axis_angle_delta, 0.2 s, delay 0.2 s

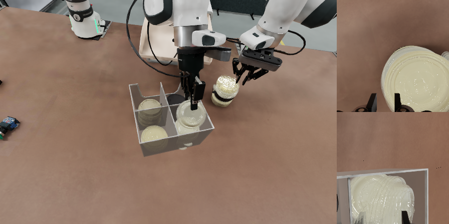R 596 86 167, 41 19 -89, 84 30 45, 45. L 405 303 127, 1 1 -100, -25 -97 -1, 24. Camera 932 5 567, -59 2 -81, -9 99 9

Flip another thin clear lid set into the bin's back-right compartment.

right position: 0.9 0.0 -1.1; rotation: -0.43 -0.88 -0.19 2.8; gripper: 0.7
left position: 1.3 -0.4 -1.6; rotation: -0.59 0.33 0.74 0.9; gripper: 2.4
